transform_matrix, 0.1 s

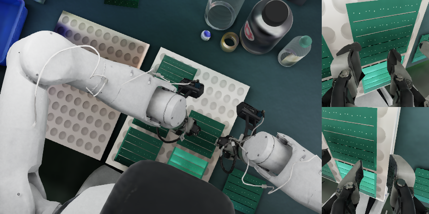R 318 -119 72, 0 37 -93, 0 -93 -37, 35. L 322 -13 75, 1 -37 -93, -1 -93 37, 36. Camera 181 18 1255, 14 6 -99, 41 -91 0
right matrix: 1.000 -0.003 0.004 0.318 -0.004 -0.928 0.371 -0.119 0.003 -0.371 -0.928 0.072; gripper: 0.035
left matrix: 1.000 -0.012 0.008 0.322 -0.008 -0.927 -0.374 -0.013 0.011 0.374 -0.927 0.075; gripper: 0.036

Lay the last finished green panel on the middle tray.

right matrix: 1.000 -0.009 0.003 0.302 -0.010 -0.929 0.369 -0.149 -0.001 -0.369 -0.929 0.071
left matrix: 1.000 -0.019 -0.002 0.301 -0.018 -0.926 -0.376 -0.044 0.006 0.376 -0.926 0.072; gripper: 0.035
